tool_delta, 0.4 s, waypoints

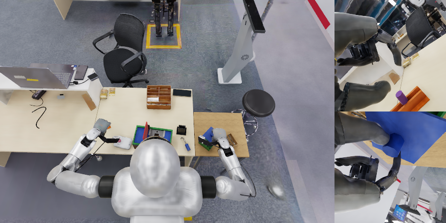R 336 1294 522, 10 98 17, -1 -17 99, 25, tips 44 127 102, 42 158 117, 15 109 55, -1 115 59, -24 114 57. L -419 1236 550, -26 90 36, -47 21 -86, 34, tips 42 -119 94, 44 -150 129, 17 -105 64, 1 -110 63, -23 -110 63. Camera 1402, 0 88 48, 100 0 0

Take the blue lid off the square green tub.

R432563554502496533475i500500500 L500500500500500500506i500500500
